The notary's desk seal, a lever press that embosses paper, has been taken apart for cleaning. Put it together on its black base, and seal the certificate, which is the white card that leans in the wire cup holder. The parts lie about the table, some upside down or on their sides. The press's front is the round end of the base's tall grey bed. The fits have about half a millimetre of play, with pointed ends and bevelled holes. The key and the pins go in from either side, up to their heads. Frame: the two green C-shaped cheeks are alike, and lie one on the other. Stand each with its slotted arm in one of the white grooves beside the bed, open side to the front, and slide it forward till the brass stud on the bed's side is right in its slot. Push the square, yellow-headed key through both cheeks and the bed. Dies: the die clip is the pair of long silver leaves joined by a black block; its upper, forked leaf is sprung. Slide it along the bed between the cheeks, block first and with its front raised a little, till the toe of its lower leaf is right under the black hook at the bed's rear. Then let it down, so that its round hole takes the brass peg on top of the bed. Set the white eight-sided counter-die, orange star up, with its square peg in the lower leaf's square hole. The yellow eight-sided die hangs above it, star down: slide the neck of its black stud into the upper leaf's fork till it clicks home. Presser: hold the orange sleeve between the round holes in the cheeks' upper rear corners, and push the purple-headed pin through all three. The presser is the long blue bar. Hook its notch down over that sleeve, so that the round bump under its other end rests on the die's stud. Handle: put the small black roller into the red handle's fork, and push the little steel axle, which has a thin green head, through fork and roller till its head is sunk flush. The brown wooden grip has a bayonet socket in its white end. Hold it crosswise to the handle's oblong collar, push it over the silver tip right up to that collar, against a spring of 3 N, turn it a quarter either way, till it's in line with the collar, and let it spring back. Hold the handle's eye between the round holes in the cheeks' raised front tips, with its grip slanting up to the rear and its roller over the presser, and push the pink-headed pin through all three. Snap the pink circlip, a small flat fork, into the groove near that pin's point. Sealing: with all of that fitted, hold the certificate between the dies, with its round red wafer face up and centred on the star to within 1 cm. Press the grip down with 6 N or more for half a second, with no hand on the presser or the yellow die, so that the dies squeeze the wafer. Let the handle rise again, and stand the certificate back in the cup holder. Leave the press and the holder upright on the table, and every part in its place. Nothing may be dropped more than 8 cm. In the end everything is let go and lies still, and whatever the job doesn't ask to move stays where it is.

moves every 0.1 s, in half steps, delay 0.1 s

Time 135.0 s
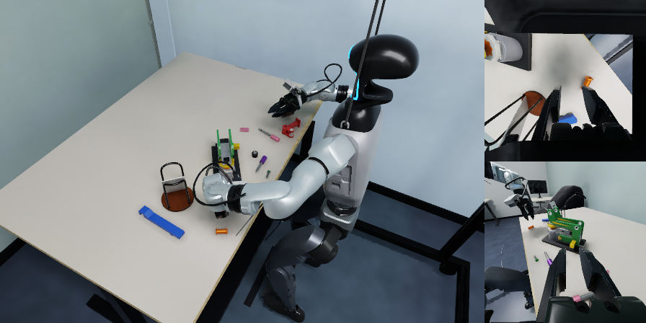C546 R528675473416515448448502585020e607665481 L485696385506595530530527408034e519637354

L496504467487520514500
L497504470488518512500
L499504469488520512500
L500504476489514508500
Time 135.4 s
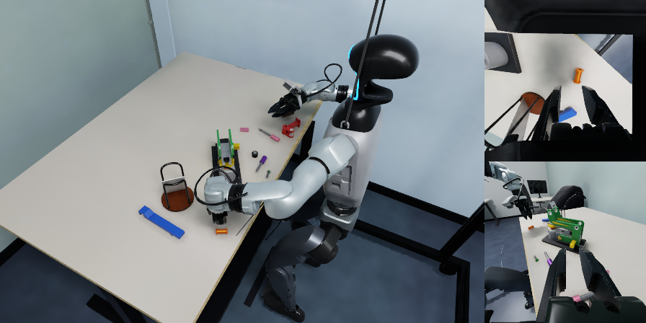C546 R528675473416515448448502585020e607665481 L484697380501597523515522404034e520637354

L501510480493508506500
L500514487495506502500
L500516487496504503500
L499518488496504503500
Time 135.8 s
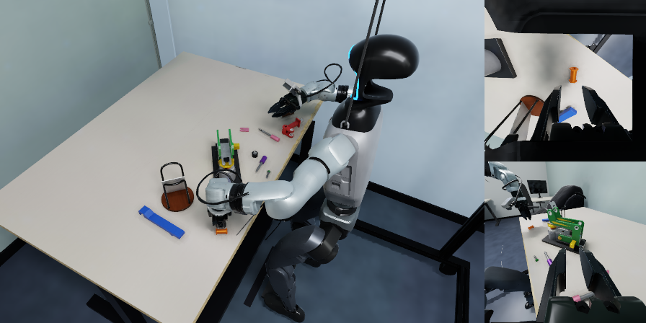C546 R528675473416515448448502585020e607665481 L484698378500598519507519402034e520636353

L501512489
L499506493
L501502494
L499502493
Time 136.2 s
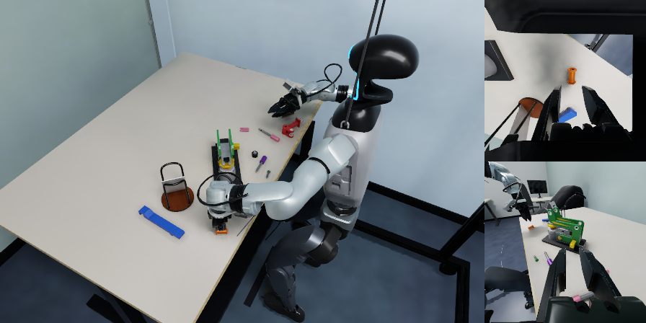C546 R528675473416515448448502585020e607665481 L484700378499598519505519402034e520637353

L501502494
L501502494
L502502496
L502500496
hold
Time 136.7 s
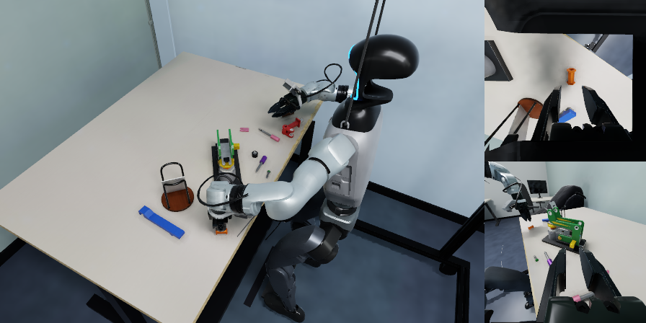C546 R528675473416515448448502585020e607665481 L484700377499598518505518402034e520637353

hold
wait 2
L499518502
L500532504
L498536504
